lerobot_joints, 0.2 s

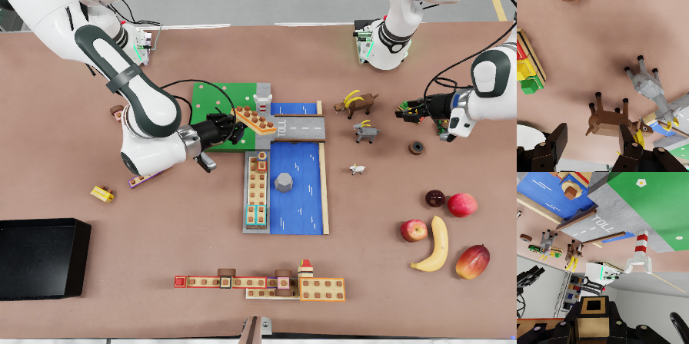R joints 5 30 29 -104 56 110 38, 403 -25 228, -55 72 -42, -70 -68 -23, 32. L joints -14 -2 25 -144 -21 109 -14, 319 506 140, -42 -44 -80, 63 -77 10, 60. Camera 855 34 1047, -33 -1 -94, 0 100 -2
{"right_j1.pos": 5.0, "right_j2.pos": 30.1, "right_j3.pos": 28.7, "right_j4.pos": -104.3, "right_j5.pos": 56.0, "right_j6.pos": 110.1, "right_j7.pos": 38.4, "right_grip.pos": 36, "left_j1.pos": -14.5, "left_j2.pos": -2.4, "left_j3.pos": 25.4, "left_j4.pos": -143.6, "left_j5.pos": -20.8, "left_j6.pos": 108.8, "left_j7.pos": -13.7, "left_grip.pos": 67}

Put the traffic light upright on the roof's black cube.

{"right_j1.pos": 5.0, "right_j2.pos": 30.1, "right_j3.pos": 28.7, "right_j4.pos": -104.3, "right_j5.pos": 56.0, "right_j6.pos": 110.1, "right_j7.pos": 38.4, "right_grip.pos": 0, "left_j1.pos": -12.2, "left_j2.pos": -6.2, "left_j3.pos": 27.0, "left_j4.pos": -148.0, "left_j5.pos": -15.3, "left_j6.pos": 111.9, "left_j7.pos": -15.0, "left_grip.pos": 66}
